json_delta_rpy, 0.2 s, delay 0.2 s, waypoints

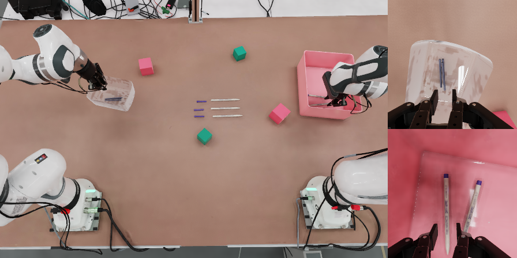R 428 -628 39, -1 1 -100, 100 9 -1, 34. L 486 442 110, 0 -20 -98, 100 2 0, 27. Camera -93 21 1040, 36 0 -93, -1 -100 -1

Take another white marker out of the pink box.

{"right": {"position": {"x": 3.7, "y": 3.9, "z": -20.7}, "rotation": {"roll": -0.4, "pitch": -0.2, "yaw": -0.7}, "grip": 0.38}, "left": {"position": {"x": 0.3, "y": -0.4, "z": -0.1}, "rotation": {"roll": -0.2, "pitch": -0.1, "yaw": -0.2}, "grip": 0.29}}
